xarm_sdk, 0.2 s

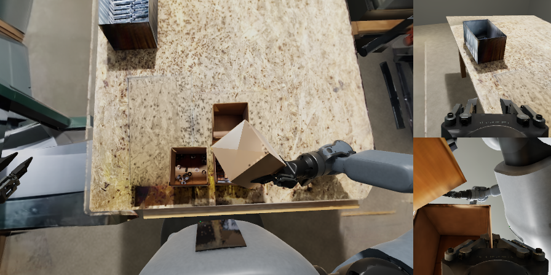R 195 -109 226, -14 91 39, -86 -30 40, 3. L 300 449 259, 76 -32 -57, -38 -92 2, 39. Camera 171 10 861, 22 -2 -98, -10 -100 0
right.set_servo_cartesian([195.5, -109.2, 226.0, 45.7, 56.1, 149.8])
right.set_gripper_position(25)
left.set_servo_cartesian([299.9, 449.2, 258.5, 178.3, -55.1, -20.9])
left.set_gripper_position(321)

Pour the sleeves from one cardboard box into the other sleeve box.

right.set_servo_cartesian([198.2, -103.2, 226.0, 51.6, 56.5, 154.7])
right.set_gripper_position(6)
left.set_servo_cartesian([299.7, 449.3, 258.3, 178.2, -55.1, -20.9])
left.set_gripper_position(330)
